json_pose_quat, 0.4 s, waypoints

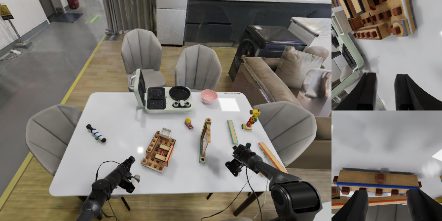R 308 -375 85, 25 -52 -82, 90 44 -1, 41. L 281 220 132, 75 -30 -59, -38 54 -75, 17. Camera -74 79 875, 69 -4 -73, -3 -100 2
{"right": {"position": [0.308, -0.375, 0.085], "rotation": [0.256, 0.505, 0.808, -0.163], "gripper": 0.041}, "left": {"position": [0.281, 0.220, 0.132], "rotation": [0.318, -0.354, 0.819, -0.321], "gripper": 0.017}}

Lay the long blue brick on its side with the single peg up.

{"right": {"position": [0.317, -0.412, 0.058], "rotation": [0.228, 0.566, 0.775, -0.163]}, "left": {"position": [0.282, 0.220, 0.132], "gripper": 0.018}}
